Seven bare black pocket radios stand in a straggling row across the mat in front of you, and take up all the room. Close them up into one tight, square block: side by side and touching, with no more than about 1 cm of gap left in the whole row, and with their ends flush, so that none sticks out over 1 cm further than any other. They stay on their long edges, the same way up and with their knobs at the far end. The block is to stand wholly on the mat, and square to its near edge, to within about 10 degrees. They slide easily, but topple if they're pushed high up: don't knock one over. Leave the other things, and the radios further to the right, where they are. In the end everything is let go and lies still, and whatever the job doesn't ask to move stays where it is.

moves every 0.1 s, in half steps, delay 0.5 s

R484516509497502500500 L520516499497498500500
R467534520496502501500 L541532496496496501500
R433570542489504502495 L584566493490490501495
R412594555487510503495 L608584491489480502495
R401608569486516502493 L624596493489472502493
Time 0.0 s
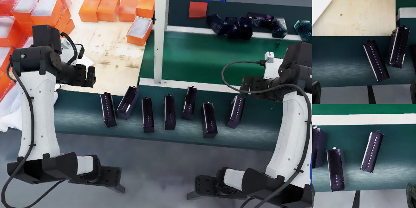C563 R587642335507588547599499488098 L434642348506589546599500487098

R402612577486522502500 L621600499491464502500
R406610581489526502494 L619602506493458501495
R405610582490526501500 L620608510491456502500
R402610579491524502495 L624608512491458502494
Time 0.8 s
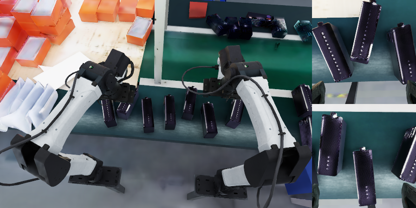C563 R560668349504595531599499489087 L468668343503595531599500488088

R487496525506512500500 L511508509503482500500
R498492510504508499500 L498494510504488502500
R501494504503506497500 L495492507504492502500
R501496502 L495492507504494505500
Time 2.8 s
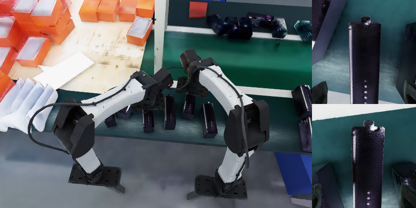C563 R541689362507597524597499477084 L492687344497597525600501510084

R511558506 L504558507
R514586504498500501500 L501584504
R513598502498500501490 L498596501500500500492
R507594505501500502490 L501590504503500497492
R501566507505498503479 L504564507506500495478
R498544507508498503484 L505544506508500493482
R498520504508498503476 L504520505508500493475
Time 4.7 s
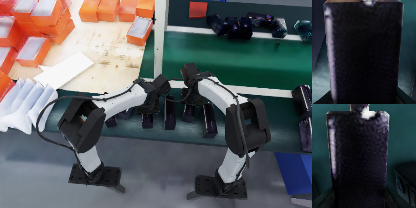C563 R544703358508597521598497478046 L491701346496597524600503505047

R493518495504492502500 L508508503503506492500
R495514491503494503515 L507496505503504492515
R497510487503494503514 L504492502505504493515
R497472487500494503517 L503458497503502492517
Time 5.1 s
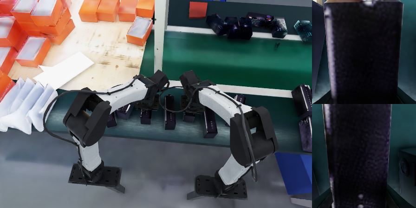C563 R542705349505597522599497487046 L491705352498597523600504492047

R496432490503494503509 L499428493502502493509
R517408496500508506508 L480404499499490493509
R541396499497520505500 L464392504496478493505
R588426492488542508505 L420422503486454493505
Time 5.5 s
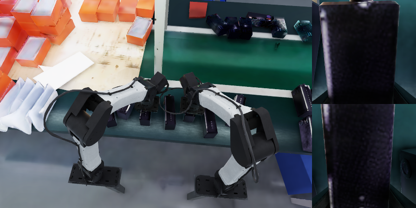C563 R542706349505597523599497488056 L491706352499597523599504490056

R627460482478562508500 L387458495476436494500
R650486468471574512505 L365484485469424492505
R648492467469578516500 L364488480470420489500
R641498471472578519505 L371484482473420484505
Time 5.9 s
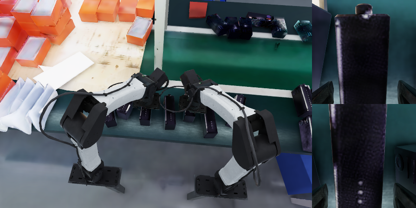C563 R542699349505597523599498487071 L491698354500597524600503492071

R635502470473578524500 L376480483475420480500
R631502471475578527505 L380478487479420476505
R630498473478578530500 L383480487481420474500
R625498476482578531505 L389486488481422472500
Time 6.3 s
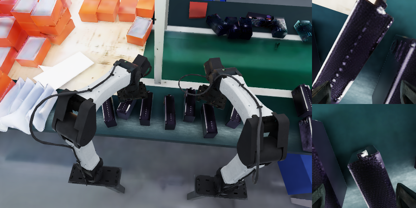C563 R560691350508598516592499461076 L475692357494599516598503519076

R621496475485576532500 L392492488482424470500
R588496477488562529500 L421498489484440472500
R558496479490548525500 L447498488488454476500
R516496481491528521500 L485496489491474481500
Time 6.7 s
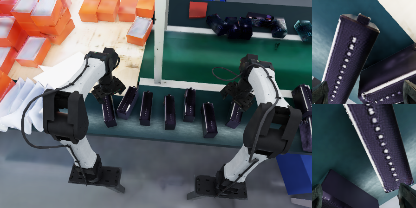C563 R590691349502600500563499422083 L448691357497600500577502564083

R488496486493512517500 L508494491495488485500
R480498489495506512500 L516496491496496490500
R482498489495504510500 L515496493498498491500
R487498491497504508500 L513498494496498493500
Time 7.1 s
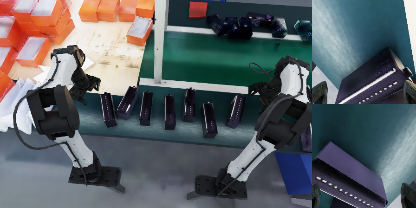C563 R614691347491600497528500404086 L427690357508600495546500589084

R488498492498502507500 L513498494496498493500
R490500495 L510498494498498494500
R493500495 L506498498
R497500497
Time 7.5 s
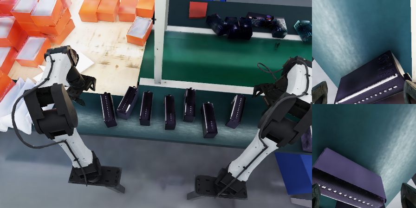C563 R616691346486599496520499402086 L426690357513599494540500592084

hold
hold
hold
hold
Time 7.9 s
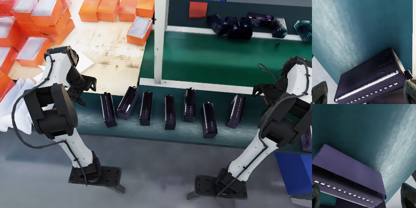C563 R615691346483598496520499402086 L427689356515599493539500592084

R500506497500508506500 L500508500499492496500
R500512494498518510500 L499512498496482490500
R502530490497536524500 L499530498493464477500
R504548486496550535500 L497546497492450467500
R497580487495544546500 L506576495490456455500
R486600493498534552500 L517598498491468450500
